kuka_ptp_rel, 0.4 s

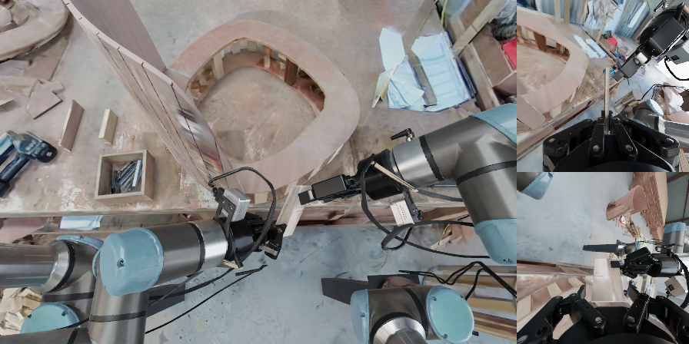R joints 92 -121 116 -80 -46 -13, 244 -126 380, -8 69 -72, -20 69 69, 88. L joints 0 -105 126 -156 -78 -229, 194 -58 339, 21 -70 -68, -64 -63 44, 8. Camera 115 -3 873, 36 -3 -93, -4 -100 2

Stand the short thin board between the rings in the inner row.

R: PTP_REL {A1 2.95, A2 0.94, A3 2.30, A4 -6.13, A5 0.06, A6 4.12}
L: PTP_REL {A1 0.00, A2 -0.01, A3 0.01, A4 0.05, A5 -0.01, A6 0.05}
L: GRIP(0.0)
